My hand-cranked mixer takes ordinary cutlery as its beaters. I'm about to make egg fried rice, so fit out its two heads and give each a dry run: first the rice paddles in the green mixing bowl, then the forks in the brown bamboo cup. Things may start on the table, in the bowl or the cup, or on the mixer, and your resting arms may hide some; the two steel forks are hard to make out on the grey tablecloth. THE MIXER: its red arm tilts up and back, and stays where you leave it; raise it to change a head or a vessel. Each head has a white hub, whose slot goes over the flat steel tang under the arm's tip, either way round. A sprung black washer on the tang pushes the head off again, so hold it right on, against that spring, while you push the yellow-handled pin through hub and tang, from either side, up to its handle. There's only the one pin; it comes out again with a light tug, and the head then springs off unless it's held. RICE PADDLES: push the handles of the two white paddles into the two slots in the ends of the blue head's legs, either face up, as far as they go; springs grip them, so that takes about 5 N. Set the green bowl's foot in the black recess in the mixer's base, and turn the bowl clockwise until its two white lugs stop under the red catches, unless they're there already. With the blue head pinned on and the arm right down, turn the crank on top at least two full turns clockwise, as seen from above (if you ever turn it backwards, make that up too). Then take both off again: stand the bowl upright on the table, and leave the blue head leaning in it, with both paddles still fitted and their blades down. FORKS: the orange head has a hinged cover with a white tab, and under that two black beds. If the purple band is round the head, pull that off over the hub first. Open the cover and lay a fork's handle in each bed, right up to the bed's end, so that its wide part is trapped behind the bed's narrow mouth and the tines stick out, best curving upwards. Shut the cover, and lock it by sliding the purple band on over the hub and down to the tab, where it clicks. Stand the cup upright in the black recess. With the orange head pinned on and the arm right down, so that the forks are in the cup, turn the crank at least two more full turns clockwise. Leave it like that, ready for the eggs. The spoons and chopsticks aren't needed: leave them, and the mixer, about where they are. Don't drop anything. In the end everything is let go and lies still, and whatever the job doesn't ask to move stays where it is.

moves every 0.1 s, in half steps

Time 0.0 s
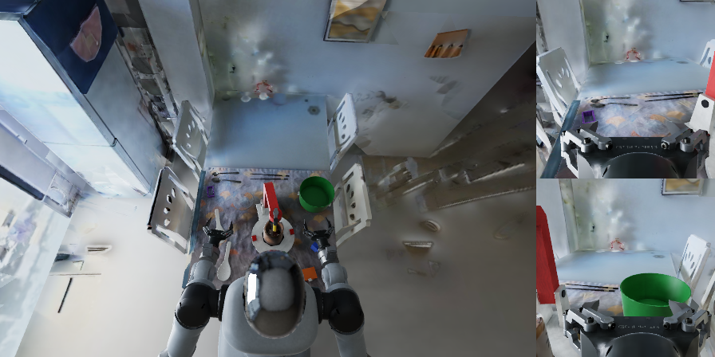C560 R564816376486525596599501515102e589794214 L451824376513531594599501486102e424791215

R482482491502484502493
R465464482504468504494
R465454478506462504489
R465456478506462504493
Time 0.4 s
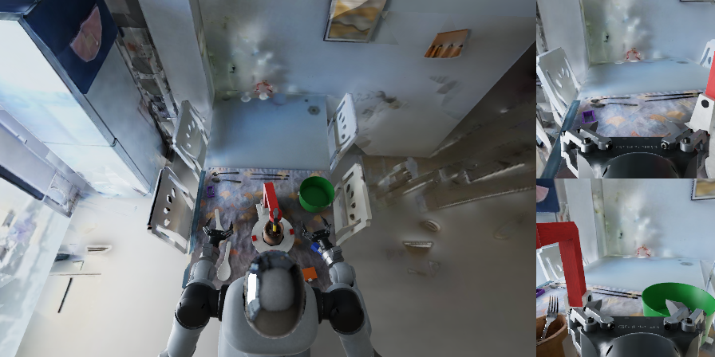C560 R556809372464521591593504536093e598791215 L451824376513531594599501486102e424791215

R463458478504462504489
R463458478504462502493
R465458480506462502489
R465456480506462504493
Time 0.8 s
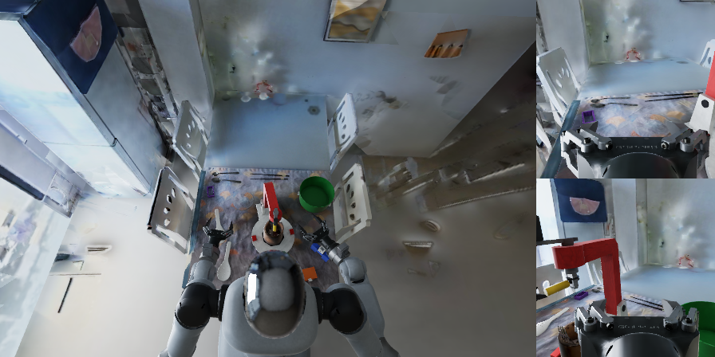C560 R547800367439516578579506561082e610787220 L451824376513531594599501486102e424791215

R467458481506462504489
R465458482506462504493
R467460481506462504489
R465458482506462504492
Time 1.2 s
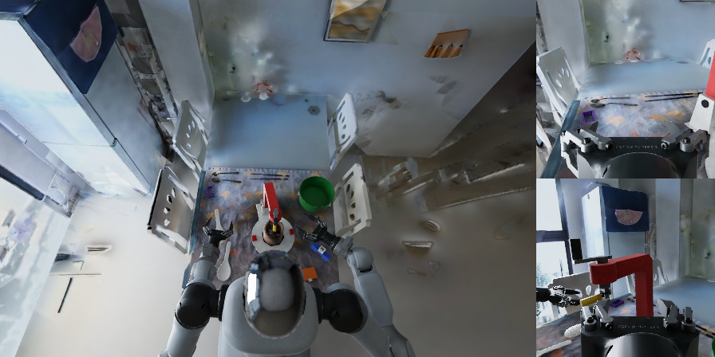C560 R539791362419510558559506581070e619786231 L451824376513531594599501486102e424791215

R463458482506462504489
R463458482506462504493
R463460482506462504490
R463460482506462504493
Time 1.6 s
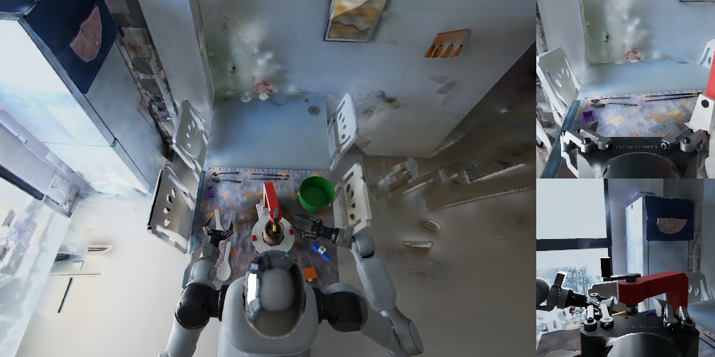C560 R531782357406505534534504594059e626786246 L451824376513531594599501486102e424791215

R463458482504462504489
R463458482504462506492
R463456482506460506495
R461456484506462506500
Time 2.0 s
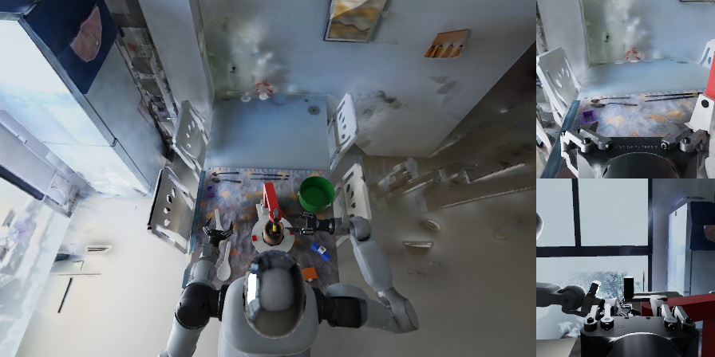C560 R523773351400501506506501600050e628788263 L451824376513531594599501486102e424791215

R478472495504478504500
R492490502502494500500
R500502502e506494502
hold
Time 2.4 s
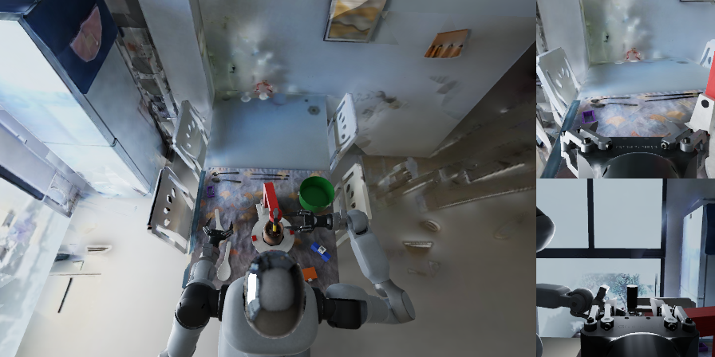C560 R521771351400500500500500600050e627789270 L451824376513531594599501486102e424791215

hold
hold
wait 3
R474500499
R446502498
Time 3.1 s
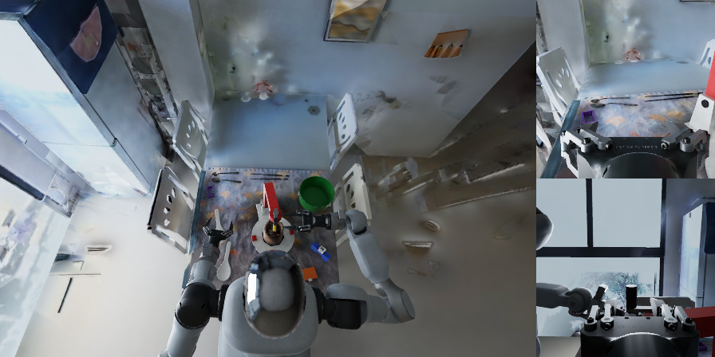C560 R518772352400501500500500600050e627789270 L451824376513531594599501486102e424791215

R448498492498498502483
R464496494498498502483 Le478494505
R480500499500500500488 Le474492505
R486500499
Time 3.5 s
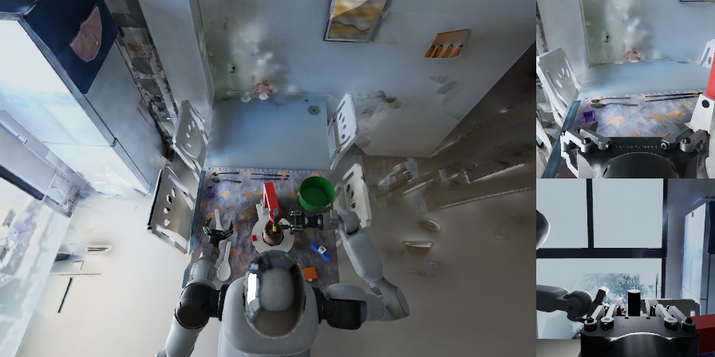C560 R511771351400500500500500600034e624792273 L451823376513531594599501486102e421791216

R492500500500500500465
R496498500500500502465
R498500500500500502476
R500500498500500500482
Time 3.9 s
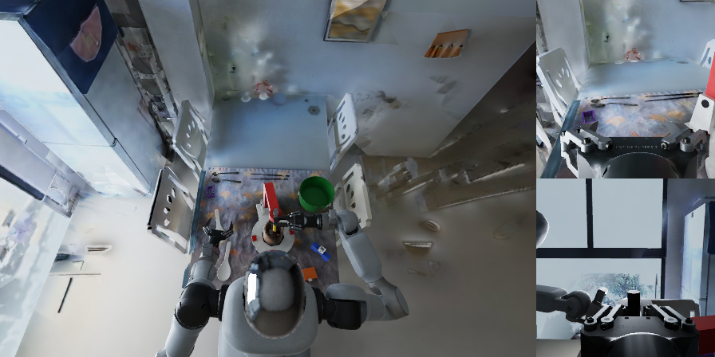C560 R511771351400500500500500600019e624792273 L451824376513531594599501486102e421791215

R500500498500500500482
R500500498500500500482
R493484522490502498490
R486466547480506499490
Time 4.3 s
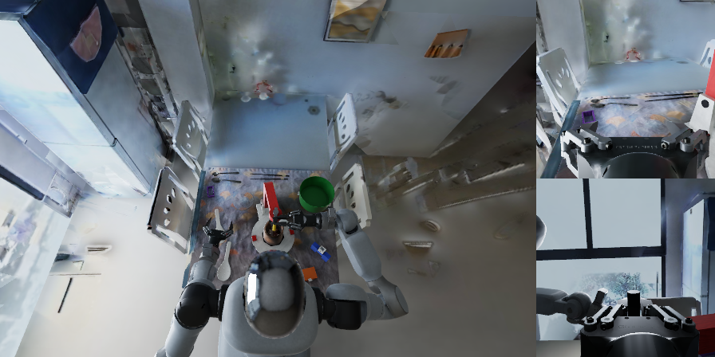C560 R510770353400501501501506600019e623792275 L451824376513531594599501486102e421790216

R485458559480510499490
R485462563480510497490
R485464567478510497490e503480564 Le486496505
R487466565480510497490e511472562 Le484496505
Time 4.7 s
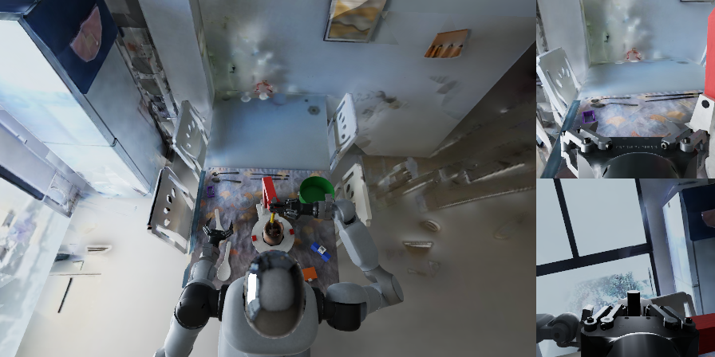C560 R506763365400503507508522597019e622791286 L451824376513531594599501486102e420790216

R487472563482508495490
R485474569480508493490
R485476569480510495490e505464564
R485480571480510495490e535426565
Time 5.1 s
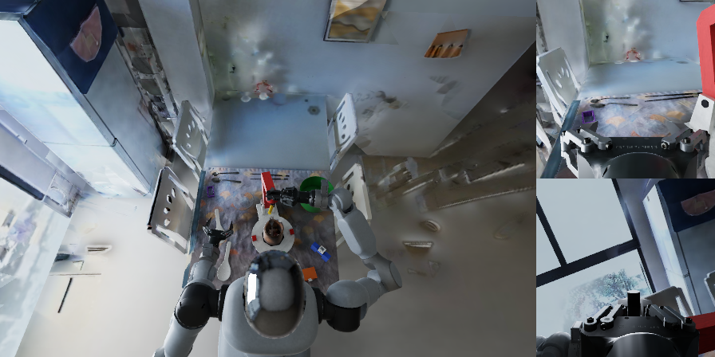C560 R503758377401508512514537592019e622786299 L451824376513531594599501486102e419790216

R487484571480510493490
R487486569482508491490
R487490571482508491490e521412563
R487492575482510491490
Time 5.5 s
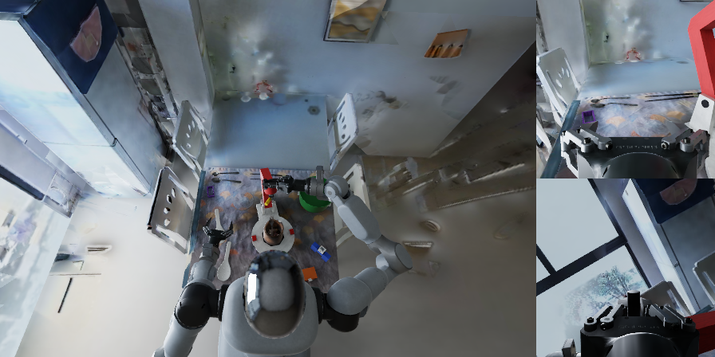C560 R499756390402515515521550584019e627769311 L451824376513531594599501486102e419790216

R489494571484510491490
R487498575482510491490e499414558
R487502579479510489490e493404562
R489504575481508489490
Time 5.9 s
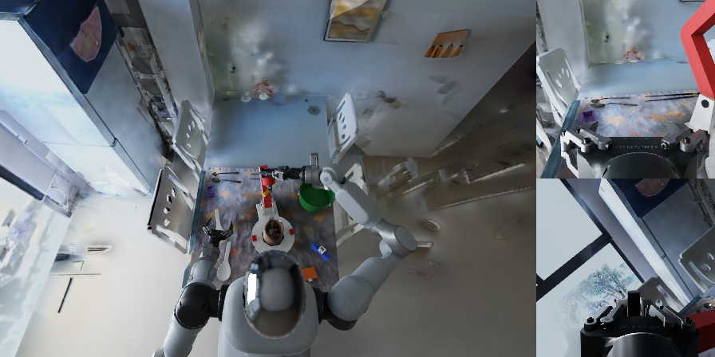C560 R496756403404523517528560574019e626753323 L451824376513531594599501486102e419790216

R489508575481508489490
R487512579479510489490
R489514573481510489490
R489518573483508489490
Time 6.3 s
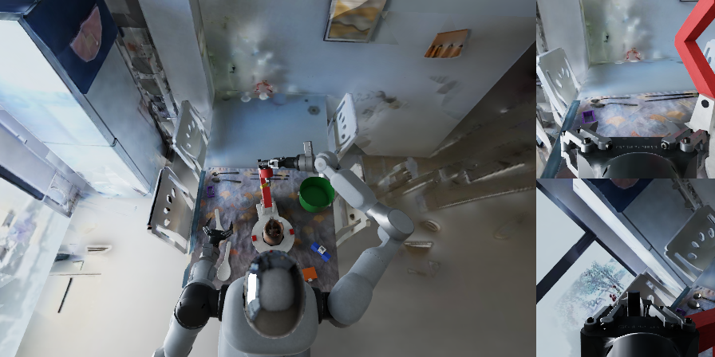C560 R492759415407532518536569563019e619738333 L451824376513531594599501486102e419790216

R489522577481508487490e446394550
R491522572481508487490e438392545
R498516556489508488490
R502512542494506492490
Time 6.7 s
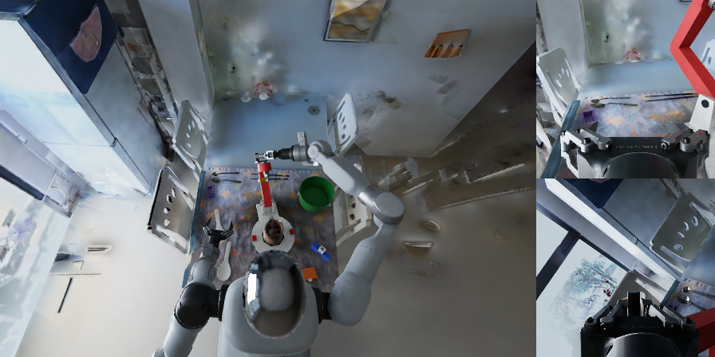C560 R489763426410540517542573553019e610722341 L451824376513531594599501486102e419790216

R503506524496504496523e474454511 L510502498490500500493
R507502516500502496523e482456505 L522504495480502499493
R508500508502500496521 L530492499480504497487
R504498506502500498507 L528492499480502499491
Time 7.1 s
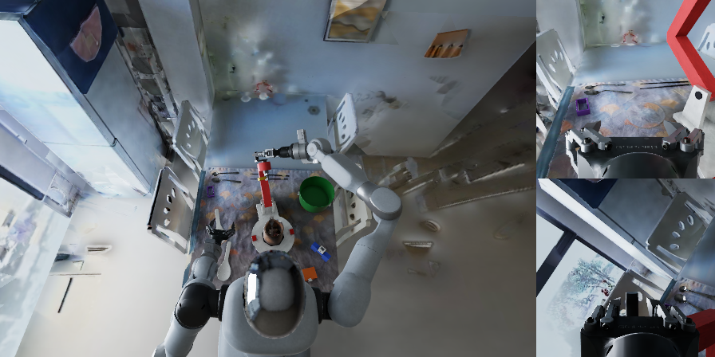C560 R489763428411542517544573552040e607716341 L455826374514545588599499485092e418792220

R532490499500502498500e511466485 L524492499484502499487e480516535
R560482491500504498500e529454471 L524490499488502499492e474510535
R578476491502506496500 L518496499488502501495
R552486492 L514496499492502498500
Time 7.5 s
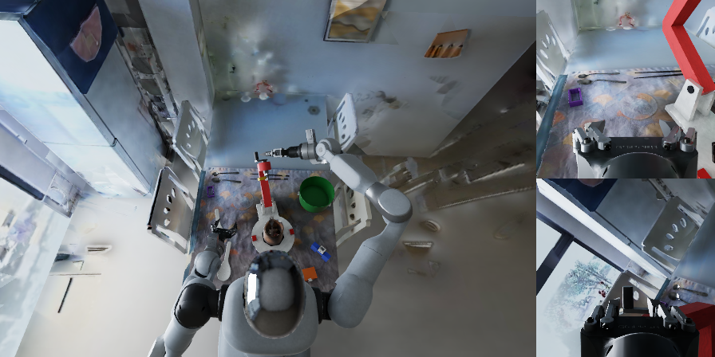C560 R500760427412542519546572551041e612710336 L459826373515553583599496484082e414795227

R547506486498508494500 L514494499492502498492e444492543
R557524479496514490500e534464460 L518498497488502501492e399474570
R571526477495516488500e540456452 L522494497488504503494
R549520482496510490500 L518494497492502500500
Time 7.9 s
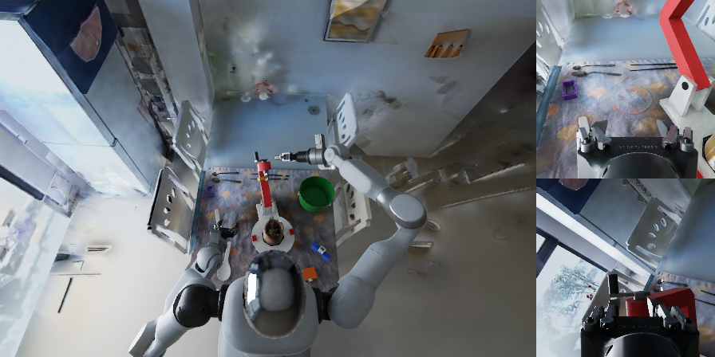C560 R510764423416548526555571545041e619704329 L462826373516560578599494484075e401792238

R545520482496512492500 L518494497492502500493e447480558
R555528482495516488500 L522496493488504501493e437474573
R567532477495518488500e532472455 L524490495488504501494
R545520482498512492500e517472467 L518492497494504500500
